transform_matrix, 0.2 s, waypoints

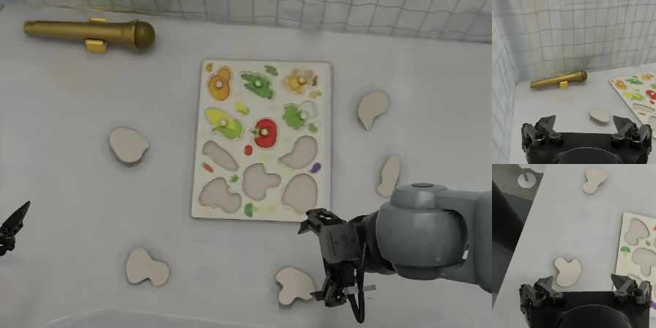R 272 -109 120, -1 31 -95, 95 29 9, 89. L 299 324 231, 80 -23 -56, -26 -96 3, 89. Camera 105 -37 1086, 31 4 -95, 12 -99 0
right matrix: -0.307 0.952 -0.012 0.272 0.902 0.295 0.315 -0.109 0.303 0.086 -0.949 0.120; gripper: 0.089
left matrix: 0.544 -0.262 0.797 0.299 -0.121 -0.965 -0.234 0.324 0.830 0.031 -0.556 0.231; gripper: 0.089

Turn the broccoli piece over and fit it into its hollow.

right matrix: -0.479 0.876 -0.049 0.264 0.855 0.479 0.200 -0.103 0.199 0.053 -0.979 0.107
